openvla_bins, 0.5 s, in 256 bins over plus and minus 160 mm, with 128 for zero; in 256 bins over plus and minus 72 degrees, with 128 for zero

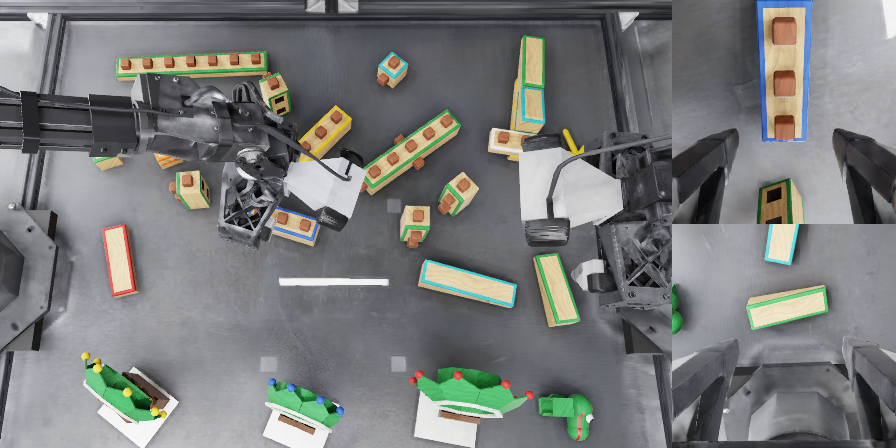R 241 19 603, -11 29 95, 3 -95 30, 56. L -89 -23 769, -3 29 96, -30 91 -29, 53. Camera 806, 0 -29 -96

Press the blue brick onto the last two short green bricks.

128 128 128 128 128 128 255 130 132 144 126 129 128 239
